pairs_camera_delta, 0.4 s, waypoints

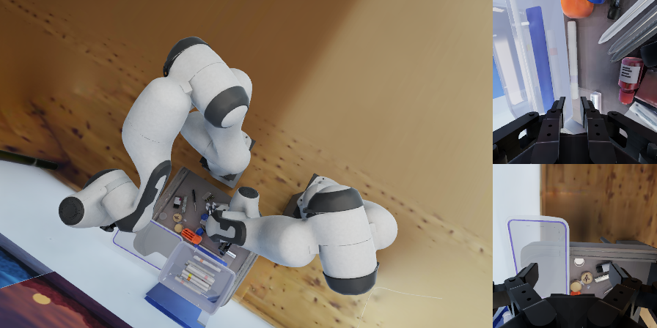R -420 165 1021, 0 16 99, 50 -86 14, 85. L -85 339 1150, -28 75 59, 43 -45 78, 19. Camera 1259, 0 -16 -99

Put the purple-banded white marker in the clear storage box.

R: position x=+0 y=+0 z=+0 grip=+1 | L: position x=-18 y=+0 z=+12 rotation rx=+1.3 ry=-2.6 rz=+0.0 grip=+1
